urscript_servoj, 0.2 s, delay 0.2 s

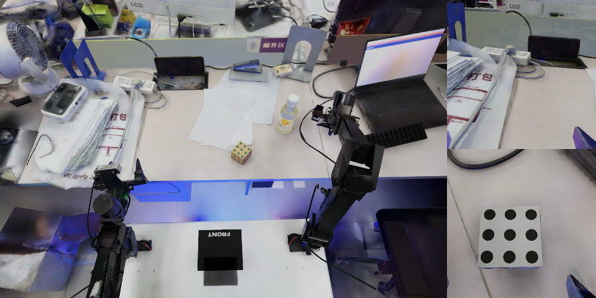R joints -18 104 66 -11 6 6, 449 -459 81, 60 -29 -75, -43 -90 1, 88. L joints -2 1 1 -1 -3 -5, 248 307 158, 100 3 -7, 4 -100 9, 88. Camera -143 -30 951, 48 1 -88, -3 -100 -2
servoj([-0.3107, 1.8104, 1.1605, -0.1978, 0.0995, 0.1077]) # right
rq_move(0) # right
servoj([-0.0324, 0.0120, 0.0104, -0.0151, -0.0520, -0.0898]) # left
rq_move(0) # left

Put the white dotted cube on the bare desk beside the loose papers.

servoj([-0.3252, 1.9965, 1.2335, -0.0817, 0.0895, 0.0969]) # right
